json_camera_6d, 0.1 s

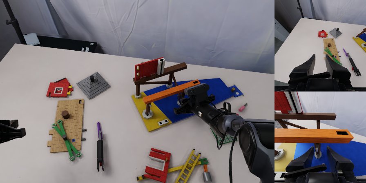R 189 20 837, -33 -36 87, 93 -31 22, 39. L -363 91 590, 0 -14 99, 100 0 0, 31. Camera 734, 0 -61 -79
{"right": {"position": [0.189, 0.020, 0.837], "rotation": [-0.193, -0.878, -0.439, 0.925, -0.312, 0.217], "gripper": 0.039}, "left": {"position": [-0.363, 0.091, 0.590], "rotation": [-0.002, -0.991, -0.136, 1.000, -0.002, -0.001], "gripper": 0.031}}

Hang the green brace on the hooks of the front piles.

{"right": {"position": [0.185, 0.019, 0.837], "rotation": [-0.171, -0.880, -0.443, 0.930, -0.293, 0.223], "gripper": 0.040}, "left": {"position": [-0.363, 0.091, 0.590], "rotation": [-0.002, -0.991, -0.137, 1.000, -0.002, -0.001], "gripper": 0.031}}
